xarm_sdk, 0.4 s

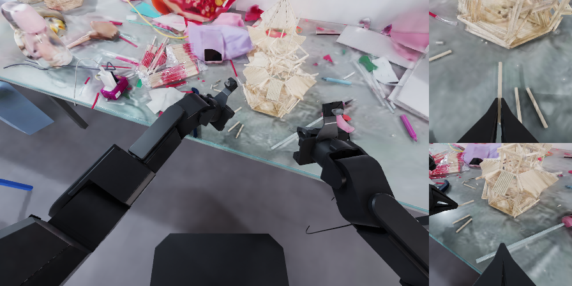R 484 -191 139, 86 16 -49, 18 -98 0, 0. L 613 -22 42, 46 -54 -70, -76 -66 1, 3. Base. Camera 217 25 538, 50 0 -87, 0 -100 0
right.set_servo_cartesian([484.3, -191.4, 139.0, 179.8, -60.6, 10.7])
right.set_gripper_position(0)
left.set_servo_cartesian([612.7, -21.6, 42.3, 178.9, -45.2, -48.3])
left.set_gripper_position(26)
base.move(0.0, 0.0, 0.0)

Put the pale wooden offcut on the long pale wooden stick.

right.set_servo_cartesian([484.5, -191.3, 139.0, 179.7, -60.7, 10.9])
left.set_servo_cartesian([595.6, -21.1, 43.1, 179.3, -46.7, -45.4])
left.set_gripper_position(0)
base.move(-0.2, 0.0, 0.0)
